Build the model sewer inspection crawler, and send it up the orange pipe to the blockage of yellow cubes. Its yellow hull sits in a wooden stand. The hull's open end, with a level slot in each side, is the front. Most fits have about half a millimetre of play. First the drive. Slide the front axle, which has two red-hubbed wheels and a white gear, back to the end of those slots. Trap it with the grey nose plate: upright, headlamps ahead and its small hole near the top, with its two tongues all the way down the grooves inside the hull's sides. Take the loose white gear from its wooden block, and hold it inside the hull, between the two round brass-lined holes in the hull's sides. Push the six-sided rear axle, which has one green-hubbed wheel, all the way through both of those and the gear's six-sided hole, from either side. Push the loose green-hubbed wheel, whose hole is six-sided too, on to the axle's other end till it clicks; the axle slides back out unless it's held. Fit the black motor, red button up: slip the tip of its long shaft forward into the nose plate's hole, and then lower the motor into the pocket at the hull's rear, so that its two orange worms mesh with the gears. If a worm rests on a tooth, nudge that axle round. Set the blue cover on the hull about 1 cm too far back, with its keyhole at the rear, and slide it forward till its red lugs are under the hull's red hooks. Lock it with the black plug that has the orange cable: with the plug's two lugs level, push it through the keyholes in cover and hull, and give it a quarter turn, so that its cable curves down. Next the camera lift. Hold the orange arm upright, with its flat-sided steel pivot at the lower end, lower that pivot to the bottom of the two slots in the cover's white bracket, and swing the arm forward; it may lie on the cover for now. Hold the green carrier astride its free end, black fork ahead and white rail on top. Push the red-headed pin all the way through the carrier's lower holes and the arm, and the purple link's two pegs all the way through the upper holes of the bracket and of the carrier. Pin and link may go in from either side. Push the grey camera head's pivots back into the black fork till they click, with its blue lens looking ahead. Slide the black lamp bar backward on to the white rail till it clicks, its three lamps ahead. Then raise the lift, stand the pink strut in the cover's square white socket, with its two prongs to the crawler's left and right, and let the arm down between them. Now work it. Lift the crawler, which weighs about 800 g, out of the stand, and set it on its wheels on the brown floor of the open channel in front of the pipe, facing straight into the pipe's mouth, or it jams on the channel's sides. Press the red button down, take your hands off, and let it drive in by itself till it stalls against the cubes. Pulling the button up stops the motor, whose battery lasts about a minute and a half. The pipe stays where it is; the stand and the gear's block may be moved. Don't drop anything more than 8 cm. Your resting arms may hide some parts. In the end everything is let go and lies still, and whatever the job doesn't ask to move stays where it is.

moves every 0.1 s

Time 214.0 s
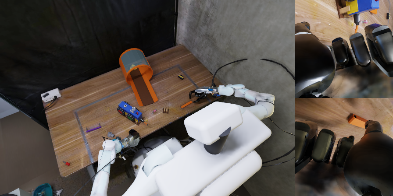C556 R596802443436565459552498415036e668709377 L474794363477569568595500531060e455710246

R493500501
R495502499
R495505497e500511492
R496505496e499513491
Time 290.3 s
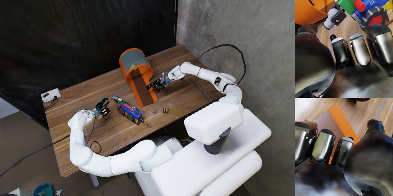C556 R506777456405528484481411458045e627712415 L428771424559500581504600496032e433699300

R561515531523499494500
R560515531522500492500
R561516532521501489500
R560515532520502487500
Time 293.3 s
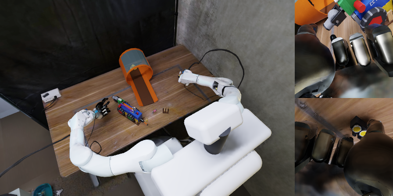C556 R584808511473586543428511431046e623719413 L428771424559500580505600496032e433699300

R497506503
R498505502
R499502501501500500460
R499501500501500500460
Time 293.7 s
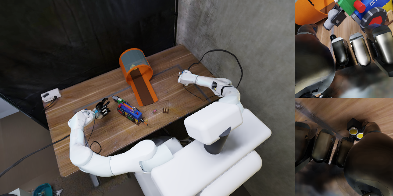C556 R583809512473586543428512432026e622719413 L428771424559500580505600496032e433699300

R499501499500500500478
R499501499500500501478
R500501500500500501478
R500501499
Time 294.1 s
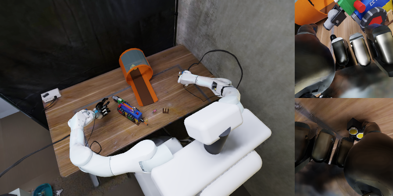C556 R583809512472586544428512432026e622719413 L428771424559500580505600496032e433699299

hold
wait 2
R498482497498499500490 L500498501503502509500
R495463495497499501490 L501497502506504517500
R477453487493495505490 L504494502509506522500
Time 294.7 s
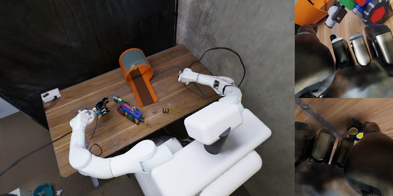C556 R581803507471588538429506430026e625715414 L427769424562506578488599502032e433698296

R462455477488492508490 L508493502511508524500
R453461468484489510490 L510491502513509524500
R452462469484489510490 L512491502514509524500
R454464468484490510490 L514492501514510523500
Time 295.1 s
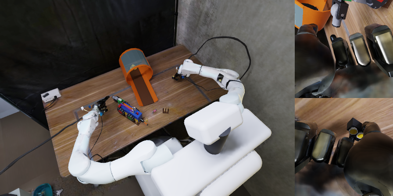C556 R563791492455589510441478423026e628704418 L430764426567515572455586524032e433698288

R453465468483490510490e495461515 L514492500514510522500
R453465468483489509490e492460514 L515491500515511522500
R454463471485489509490 L516491500515511522500
R452463472485490510490 L517492499515511521539e505514493
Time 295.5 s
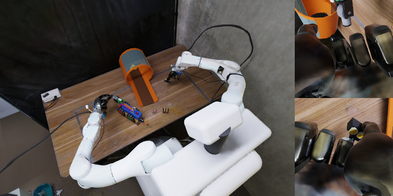C556 R547781478445582483455453424026e625693423 L434759427572522566437562547032e434700285

R451467468484490510490 L516491498516511521539e505516495
R451468468484489510490 L516491498516511520518
R451469467483489510490e476477509 L516491498516511521500
R452470467483490510490e472479508 L517491498516512521500
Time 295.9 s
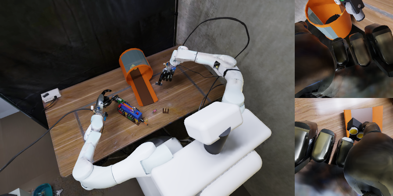C556 R525768459438561450477426437026e617685426 L443754426574533559434522571070e436705285

R453470468484490509490 L518491497516512521500
R455473470485490508490 L517492496516511521500
R457476470485491508490 L518491496516511521500
R463481475488492507490 L518492496515511522500
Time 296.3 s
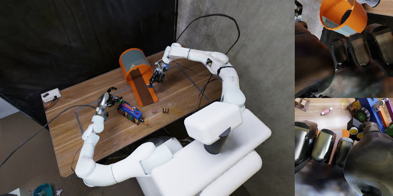C556 R508758445440539430495411454026e605682428 L452751424572544554447485583070e437709288

R468485478490493506490 L518491497515511522500
R482492489495496503490 L517491497516510522500
R494498498 L517491497516510522500e502507508
R500501502 L518493497515509523500
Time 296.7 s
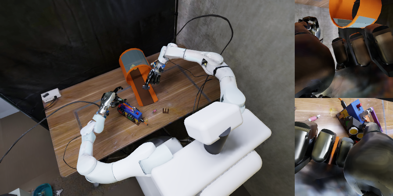C556 R502755441442532425500408461026e599683428 L459749422565555553468456584070e437711292

R500500502 L518492498516508523500
R500500502 L519493498516508523500
R500500502 L520495498515507523500
L519496499515506524500
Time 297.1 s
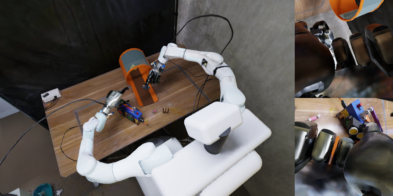C556 R502755441442532425500408461026e599682428 L467749420548564561502430572070e437711292

L519497498515505525500
L519497499516504525500
L519498499516504525500
L519499500516503524500
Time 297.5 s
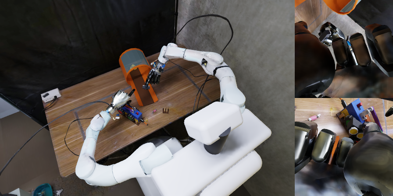C556 R502755441442532425500408460026e599682428 L474749420527563573534423554070e437710288

L518499501516502524500e504506489
L518500501516502524500e505508490
L517499502516502523500
L518499503516502523500
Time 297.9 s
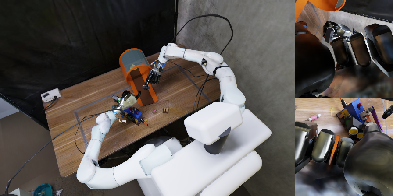C556 R502755441442532425500408460026e599682428 L480750421508551586563430535070e438711285

L518500503516501524500
L518500502516502524500
L519501501516503523500
L519501503516503523500
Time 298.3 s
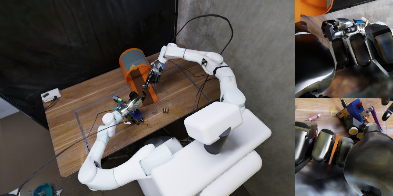C556 R502755441442532425500408460026e599682428 L485750423495528596586452519070e439713284

L521502503516504523500
L522502502515506523500
L521503502514507522500
L519503502512507521500e504510506
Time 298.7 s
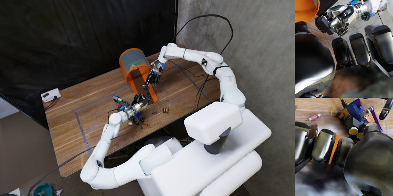C556 R502755441442532425500408460026e599682428 L493751424498505600598482503070e440716286

L517503502510507519500
L514502501508507516500
L513502501506507514500
L508501501503504507500
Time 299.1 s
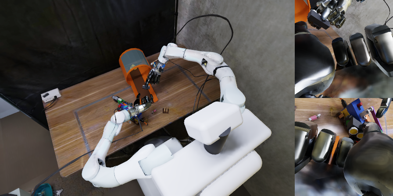C556 R502755441442532425500408460026e599682428 L498752424507495600600504493070e441718288

L504501501
L502502500
L501502499
hold
L501502499
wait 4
L501500513499500501500
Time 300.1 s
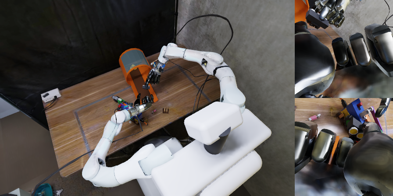C556 R502755441442532425500408460026e599682428 L499753425508495600600505493070e441719289

L501500524
L500497523499500501500
L499498519
L500498517
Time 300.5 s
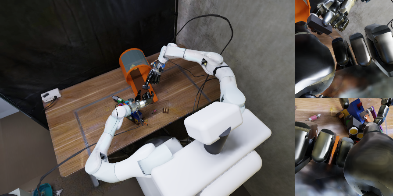C556 R502755441442532425500408460026e599682428 L499752433508497600600506492070e442721296

L500498516
L499499513
L499499509
L500499508
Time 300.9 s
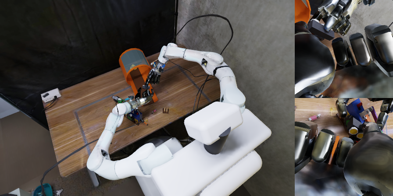C556 R502755441442532425500408460026e599682428 L500752437508497600600506492070e443722300

L500499508
L500499508
L500499508
L500500506
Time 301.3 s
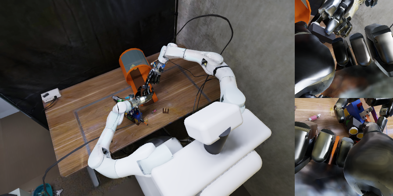C556 R502755441442532425500408460026e599682428 L500752440508497600600506492070e444723302

L500500504499500500460
L499500502499500500460
L500498501500500500460
L501498500501500500460
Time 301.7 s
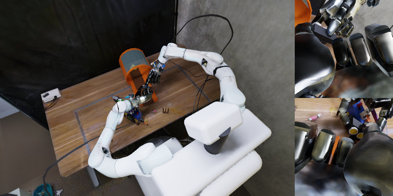C556 R502755441442532425500408460026e599682428 L499752440508498600600506492052e444723303

L501498500500500500460
L500498500
L500498500
L501498500
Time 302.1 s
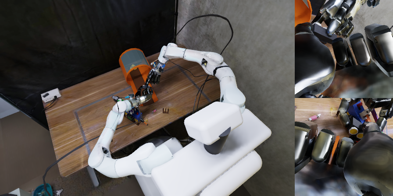C556 R502755441442532425500408460025e599682428 L499752440508498600600506492052e444723303

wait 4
R500500500500500500521
R500500500500500500521
R500501500500500500516
L498502501
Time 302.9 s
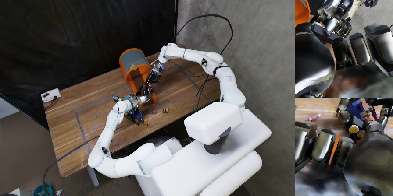C556 R502755441442532425500408460040e599682428 L500751440508497600600506492052e444723303

L497503501
L498502500
L499501500
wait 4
L482505500498492498490
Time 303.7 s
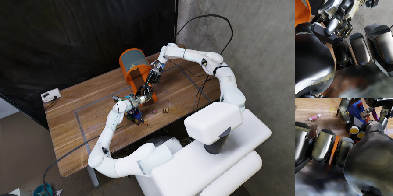C556 R502755441442532425500408460040e599682428 L499752441506498600600505494052e443723302

L464508500495485496490
R509487511 L450512498492480495490
R518475523 L445512499491477495490
R521469532 L441512499491476495490
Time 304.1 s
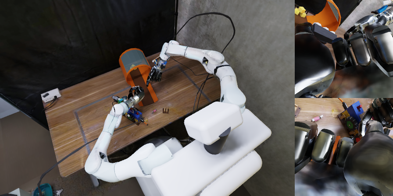C556 R506749445443532424501408461040e600680428 L478757441477510597597499524052e442720296

R520470531 L441512498491476495490
R512482519 L439512498491475495490
R505493509 L440511499491475495490
R502500501 L440511500492475495490
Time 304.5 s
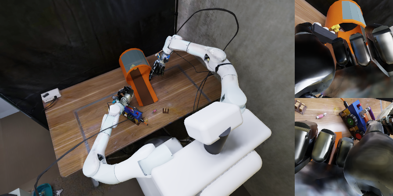C556 R509743452442532425500408460040e600676428 L453762440446525580582497557052e441719294

L440510501492475494490
L447509498492476494490
L453506494492478495490
L489502486496487498490
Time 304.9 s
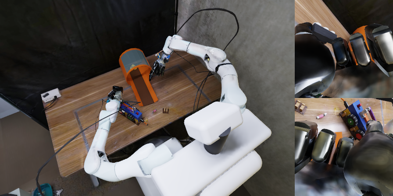C556 R510744452442532425500408460040e601676428 L434766438426538556560500580052e441720297

L517497479499495500490
L533500479
L527501481
L514500490
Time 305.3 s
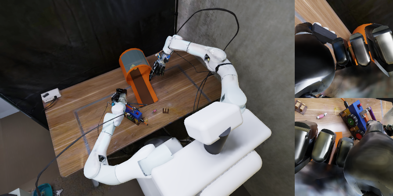C556 R510744452442532425500408460040e601676428 L443766431425539554558500581052e442720292

L506501496
hold
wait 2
R490503496502502509500
R480506493504504518500
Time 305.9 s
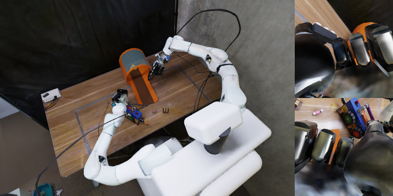C556 R506744451438530427507410457040e605679428 L444766431425539554559500581052e442720292

R474510487504506525500
R471514484505507528500
R471517481505506529500
R472520481505506529500
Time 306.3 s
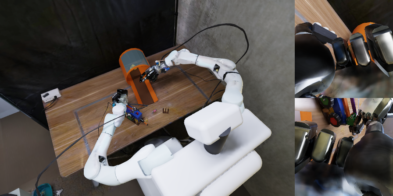C556 R492746447424508436537424446040e620694424 L444766431425539554558500581052e442720292

R471521480505506529500
R470522479504506529500
R477520482503504522500
R483518485501503515500
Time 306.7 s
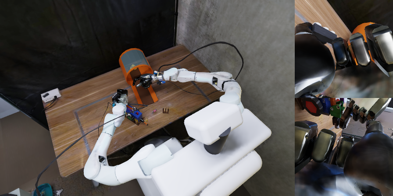C556 R482751442421486441556444438040e622710418 L444766431425539554558500581052e442720292

R485512491502503513500
R485508492502503513500
R482510491502503514500
R480511490503504516500
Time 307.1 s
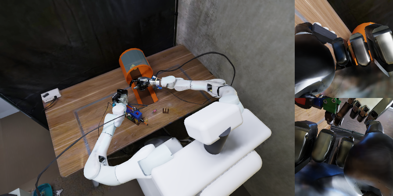C556 R474754440422472444563461433040e615722413 L444766431425539554558500581052e442720292

R486509492501503510500e478527484
R494508494499501503500
hold
hold
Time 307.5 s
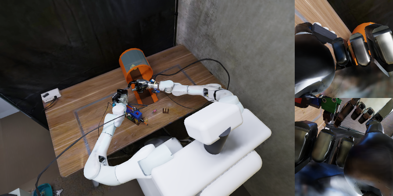C556 R472756438423468445564464432040e610728410 L444766431425539554558500581052e442720292

hold
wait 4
L502500499
L505500498499499501490
L505500497
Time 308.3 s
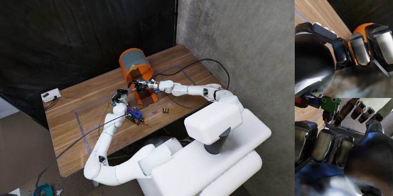C556 R472756438423467445564465432040e610728410 L444766430424538553557501582052e442720292

L506500498
L505501498
L504501498
L504501497
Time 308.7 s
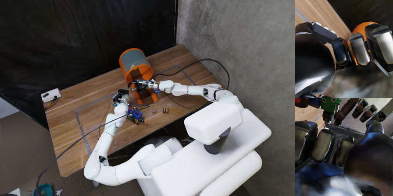C556 R472756438423467445564465432040e610728410 L446766429424538553558501582052e442721291

L503501497
L504501496
L506500496
L506500496
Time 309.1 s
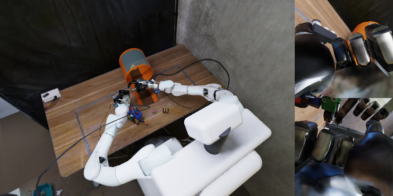C556 R472756438423467445564465432040e610728410 L447765428424538553557501582052e442720290

L507501496
L508501495
L507500496
L506500497
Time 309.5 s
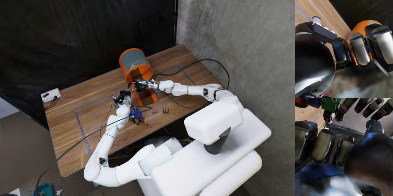C556 R472756438423467445564465432040e610728410 L449765426424538553557501582052e442720289

L505500498
L505500498
L505500498
L505500497
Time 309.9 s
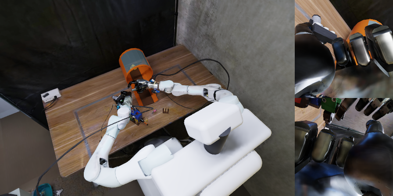C556 R472756438423467445564465432040e610728410 L451765426424538553557501582052e442721289

L504500497
L504500498
L503500499
L503500499
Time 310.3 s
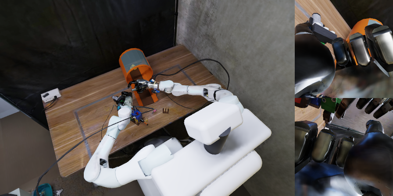C556 R472756438423467445564465432040e610728410 L452765425424538553558501582052e442721289

hold
hold
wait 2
R503503499507496496494
R507506498515493492494
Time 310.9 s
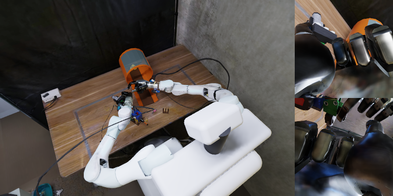C556 R473757436424474440566467432039e610726411 L452765425424538553558501582052e442721288

R511506501521492489500
R512506501523491488500
R512506499524490488500
R513506499525490488500
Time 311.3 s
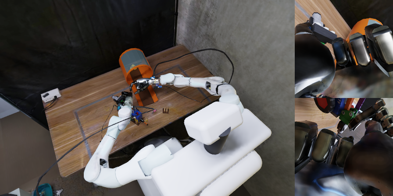C556 R477762435432508427570477432037e613717417 L452765425424538553558501582052e442721288

R513506498526490488500
R513506498526490489500
R513505498526491489500
R514506497526492489500
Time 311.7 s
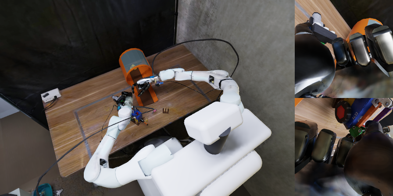C556 R483767434447546429576490436037e617708420 L452765425424538553558501582052e442721288

R514506496526492489500
R514508495526492490500
R516509493527493490500e513487501
R517510492527494489500
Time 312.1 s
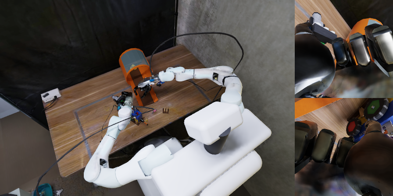C556 R490772434464578449582501442037e621701422 L452765425424538553558501582052e442721288

R518512489526495489500
R519513488526496490500
R524518485525499489500
R527522482525501487500
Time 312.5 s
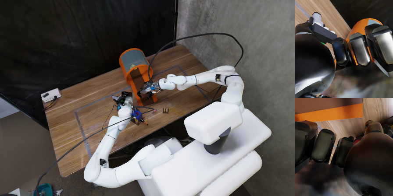C556 R497777433477595478584508446037e624700422 L452765425424538553558501582052e442721288

R531528478522505485500
R532531473519508485500
R532535472513510484500
R531538471508512484500
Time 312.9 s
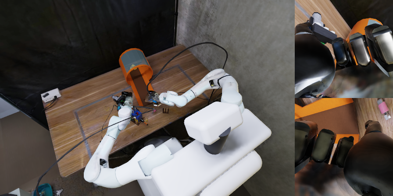C556 R511787428498600509578507438037e614706422 L452765425424538553558501582052e442721288

R522535482504509488500e467524493
R514534489502505492500e482523490
R509522495500503496500
R504510496
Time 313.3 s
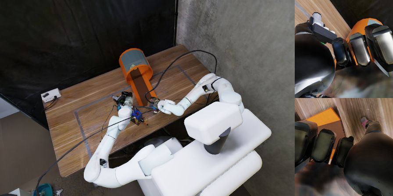C556 R517798423512598513572501431037e604714419 L452765425424538553558501582052e442721288

R501502499
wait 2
R501504500
R502506501
R502507501
